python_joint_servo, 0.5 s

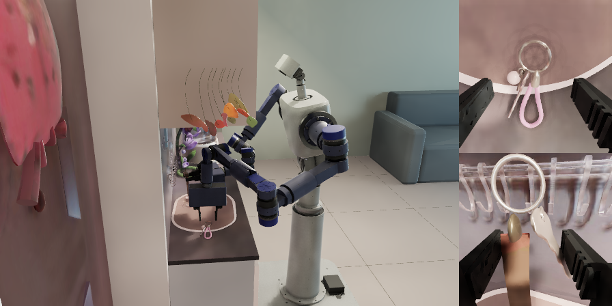R joints -38 113 17 -73 -49 70 75, 556 159 173, 98 20 -3, 20 -98 -1, 41. L joints -1 57 -8 -99 -83 92 26, 476 306 52, 0 -4 -100, -100 1 0, 58. Camera 534 1778 871, -9 -93 -34, -100 10 0
right.servo_j([-0.657, 1.969, 0.303, -1.270, -0.850, 1.223, 1.307])
right.gripper.move(0.041)
left.servo_j([-0.015, 0.986, -0.148, -1.731, -1.447, 1.603, 0.459])
left.gripper.move(0.058)

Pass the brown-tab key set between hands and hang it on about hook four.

right.servo_j([-0.641, 1.984, 0.318, -1.184, -0.862, 1.169, 1.358])
right.gripper.move(0.000)
